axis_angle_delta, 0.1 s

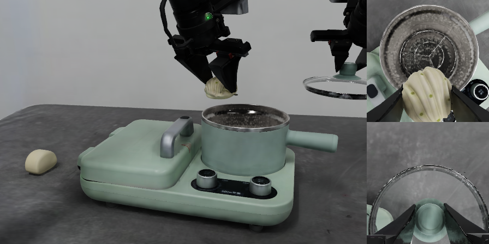R 414 -260 222, 63 8 -77, 13 -99 0, 30. L 294 -34 205, 35 -30 -88, -67 -74 -1, 45. Camera -332 -79 337, 94 16 -30, 17 -99 0

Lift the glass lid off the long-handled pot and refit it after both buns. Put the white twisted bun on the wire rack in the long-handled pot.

right position: 0.0 0.0 0.0; gripper: 0.0
left position: 2.5 -2.2 -0.6; rotation: -0.29 0.01 -0.96 3.6; gripper: 3.2
